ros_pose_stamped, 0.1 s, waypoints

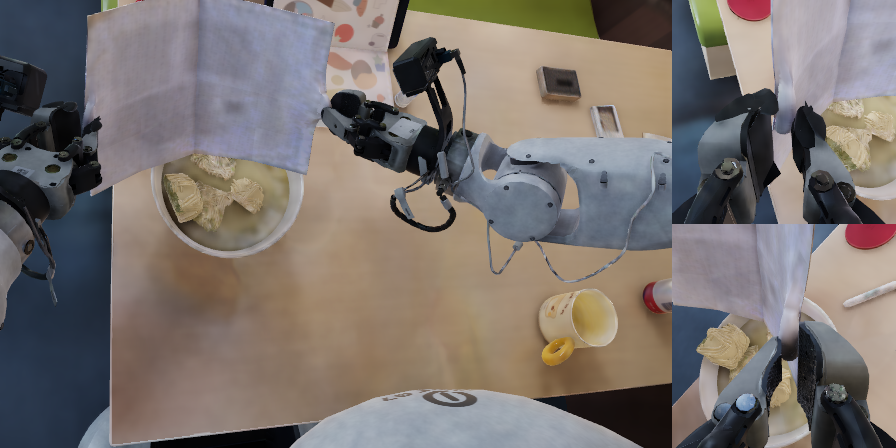R 453 -29 246, 52 76 -39, 67 -64 -36, 8. L 413 239 252, 79 -42 -45, -33 -90 27, 8. Camera 158 205 836, 24 -35 -90, -9 -94 34
right_pose: {position: {x: 0.4534, y: -0.0295, z: 0.2463}, orientation: {x: -0.800, y: -0.234, z: -0.426, w: 0.351}}
right_gripper: {position: 0.0081}
left_pose: {position: {x: 0.4134, y: 0.2390, z: 0.2520}, orientation: {x: 0.848, y: -0.077, z: 0.483, w: 0.204}}
left_gripper: {position: 0.0079}

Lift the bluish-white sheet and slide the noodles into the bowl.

right_pose: {position: {x: 0.4666, y: -0.0266, z: 0.2712}, orientation: {x: -0.856, y: -0.191, z: -0.345, w: 0.334}}
right_gripper: {position: 0.0000}
left_pose: {position: {x: 0.4271, y: 0.2400, z: 0.2766}, orientation: {x: 0.893, y: -0.041, z: 0.395, w: 0.212}}
left_gripper: {position: 0.0000}
